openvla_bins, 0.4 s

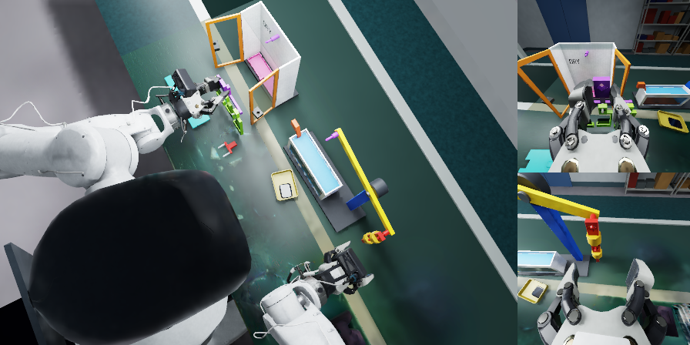R 257 220 976, 80 -39 45, 52 83 -20, 90. L -100 -234 1060, 86 -50 12, 52 83 -21, 26. Camera 1213, 0 -23 -97

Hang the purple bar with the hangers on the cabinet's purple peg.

128 128 128 128 128 128 190 116 95 140 129 128 128 0
